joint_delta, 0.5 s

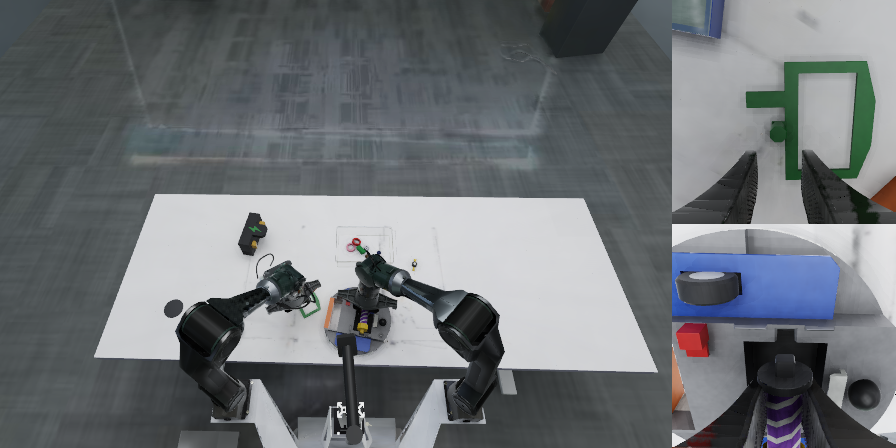R joints 46 105 -69 6 62 51, 216 -52 75, -12 2 -99, -18 -98 0, 19. L joints -34 96 -49 6 43 -70, 245 152 58, 9 5 -100, 51 -86 0, 25. Camera -110 8 1059, 53 2 -85, 1 -100 -2

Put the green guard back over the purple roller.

R489517507502476496481 L506563527511411492499
